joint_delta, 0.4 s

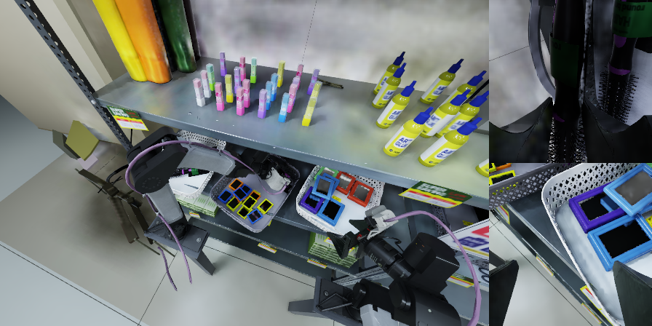R joints -3 12 22 -38 -44 -21, 162 -208 142, 66 67 -34, 71 -70 0, 86. L joints -38 93 48 5 -3 82, 370 79 86, 64 -43 -64, -59 27 -76, 25. Camera -120 1 700, 58 22 -79, 35 -94 0

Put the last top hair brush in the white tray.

R500500500500500500501 L490467510469490492475
